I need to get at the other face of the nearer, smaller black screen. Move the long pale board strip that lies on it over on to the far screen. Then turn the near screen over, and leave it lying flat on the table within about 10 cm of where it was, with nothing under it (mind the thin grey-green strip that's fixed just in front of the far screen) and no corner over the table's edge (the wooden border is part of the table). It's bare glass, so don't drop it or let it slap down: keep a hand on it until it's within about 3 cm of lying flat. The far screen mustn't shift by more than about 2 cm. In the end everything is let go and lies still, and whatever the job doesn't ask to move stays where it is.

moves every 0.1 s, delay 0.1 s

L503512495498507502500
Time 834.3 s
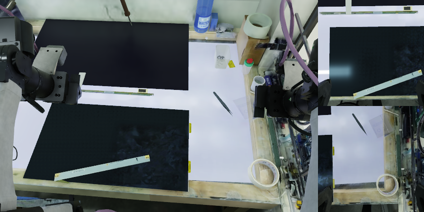C556 R569623340504588547599502489090 L439625351506589545600498491090

L507523491496514504500
L510532486494521506492
L512531485495524506492
L513529486496526506492
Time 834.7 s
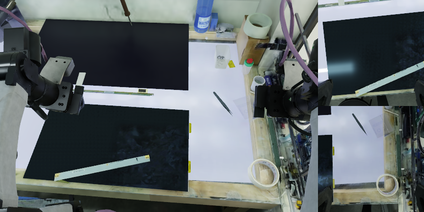C556 R569623340504588547599502489090 L440635348507593537597501478082

L514529486497527506500
L515529486496528506494
L514530486496527506495
L513529487496527506494
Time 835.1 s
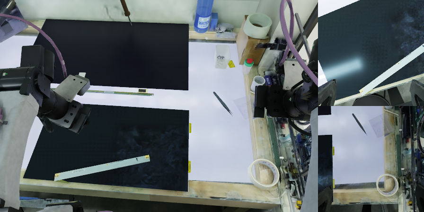C556 R569623340504588547599502489090 L444646343510596528588504453075

L512531486496527506500
L511530486496527507494
L510531485496526507495
L510530485496526507493
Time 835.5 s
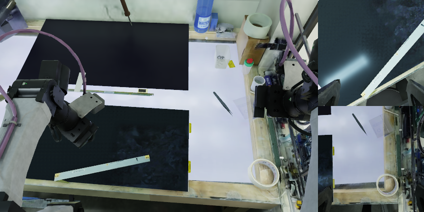C556 R569623340504588547599502489090 L448657338510598518573505432068

L509531485496526507500
L509531486496526507494
L509532486495526507500
L508530487495524507494
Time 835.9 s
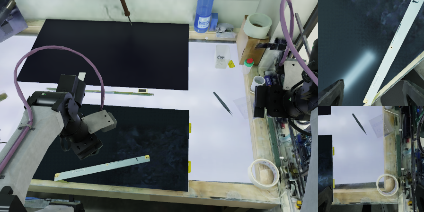C556 R569623340504588547599502489090 L451668333508599511553505415060

L506528488494521506500
L504524489495517505500
L502515492496512503500
L502513492497510503495
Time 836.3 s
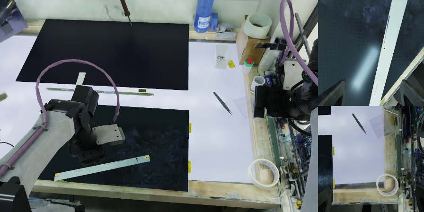C556 R569623340504588547599502489090 L453676331504600507536505407057

L502511492496509503495
L503513490495509503500
L502512490495508503500
L501511490495507502500
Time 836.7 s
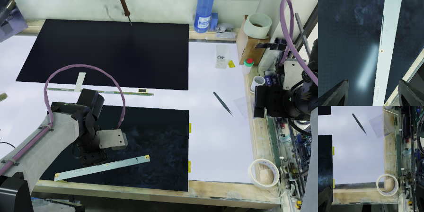C556 R569623340504588547599502489090 L454679330502600506529505404052

L501511489495507502500
L501511489495507502500
L501509489495506502500
L500506491496504502500
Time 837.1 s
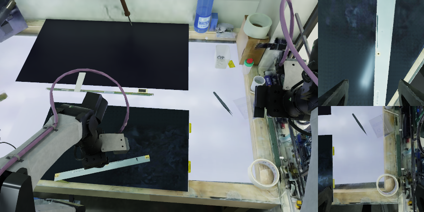C556 R569623340504588547599502489090 L455681329501600504523504403052

L500504492496503501500
L499503492496502501500
L499503491496502501500
L499503491496502501500
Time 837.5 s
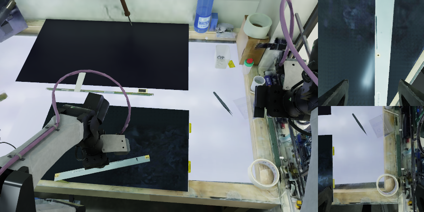C556 R569623340504588547599502489090 L455682330501600505522504403052

L499503491496501501500
L499502491496501501500
L499502490496501501500
L499502490496501501500
L499502490496501501500
L499502490496501501500
L499502490496501501500
L499502491496501501500
L499501493497501501500
L499501495
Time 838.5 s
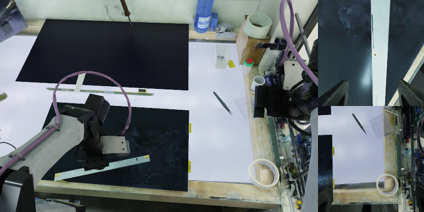C556 R570623340504588547599502489090 L455682328500600503521503402052

L500501496
L500500496
L500500497
L499500497
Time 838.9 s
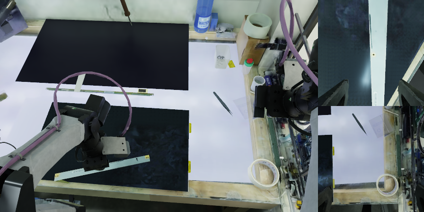C556 R570623340504588547599502489090 L455682328500600503521503402052

L499500497
L499500497
L499500497
L499500497
L499500497
L499500498
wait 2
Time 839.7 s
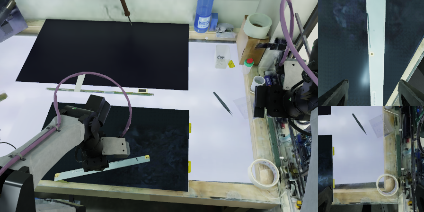C556 R570623340504588547599502489090 L455682327500600502520502402052

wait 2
L500511499499499500500
L500519498500498500500
L501524498
L502517503502497499500
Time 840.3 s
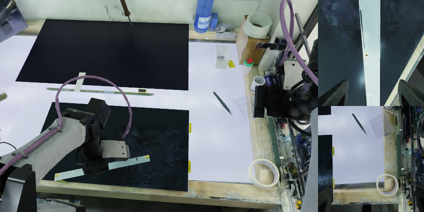C556 R570623340504588547599502489090 L454687324499600498520498402052

L503513509503497499500
L503512510504497499500
L502513507503498499500
L502509505503498499500
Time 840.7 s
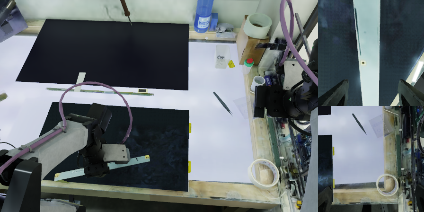C556 R570623340504588547599502489090 L454691325499600499521499402052

L502507507503498499500
L502508507502498499500
L502510506
L502511504
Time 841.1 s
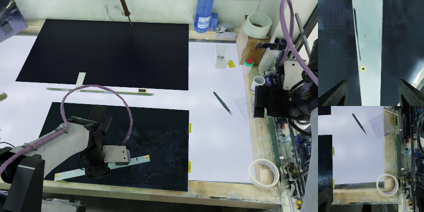C556 R570623340504588547599502489090 L454694325499600499521500402052

L502508505
L502505505503498499460
L502503505503498499460
L502503503501498499476
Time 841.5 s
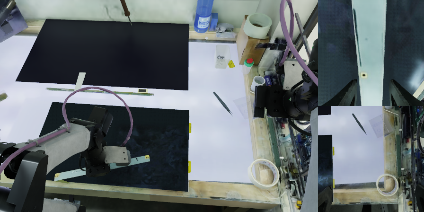C556 R570623340504588547599502489090 L454695326499600501522501402022

L502503501500498499488
L502503501501498499488
L502503501501499499488
L502503501
L502503501
L502503501
L502503501
L502503501
L502503501
L502503501
L502503501
L502503501
L501503501
L502503501
L502503501
L501503501
L502486507
L503469514
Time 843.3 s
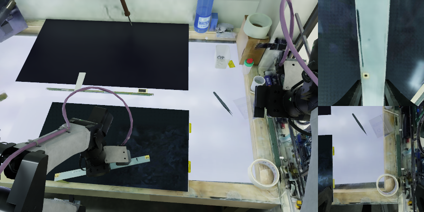C556 R570623340504588547599502489090 L454695326499600501522501402022

L504464528503501499490
L505465540506503499490
L504475538505504500490
L503487537502504501490
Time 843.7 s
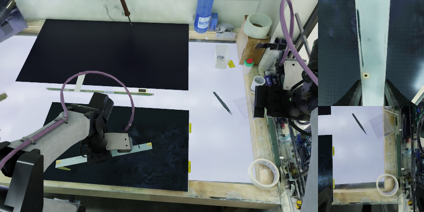C556 R570623340504588547599502489090 L457685336501600506520506402022

L502492541503504501490
L502493546505504501490
L502493550507504501490
L503493553508504501490
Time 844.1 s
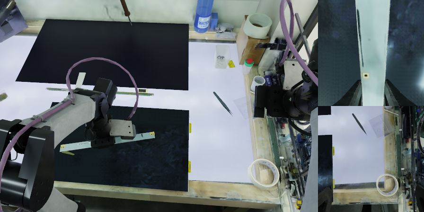C556 R570623340504588547599502489090 L459684347500600507516507401022

L503494554509505501490
L503494555509505501490
L502494555509505501490
L502494555509504500490
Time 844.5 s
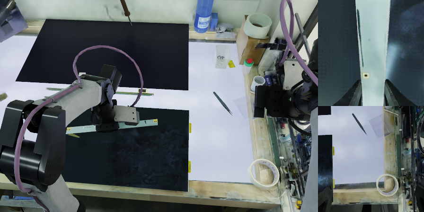C556 R570623340504588547599502489090 L461684362499599512511512401021

L502494555509504500490
L502494555508504501490
L503495554508505501490
L502495554508505501490
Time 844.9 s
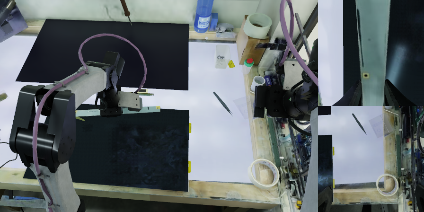C556 R570623340504588547599502489090 L463683377500598518506518402021

L502495552508505501490
L501495552508504501490
L501495552507504501490
L501496552507504501490
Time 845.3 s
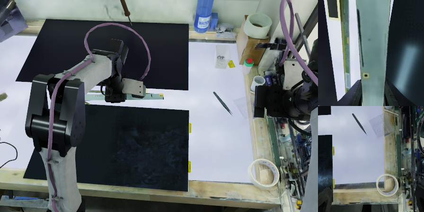C556 R570623340504588547599502489090 L465683392501597525501525403021

L500497551506504501490
L500500549506504501490
L500502548505504501490
L499503545505504501490
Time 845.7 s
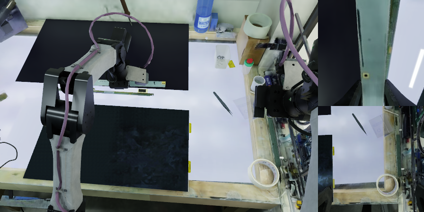C556 R570623340504588547599502489090 L468683407502595530497530405021

L499506540503503501490
L498507533
L497508528501501500490
L497507519
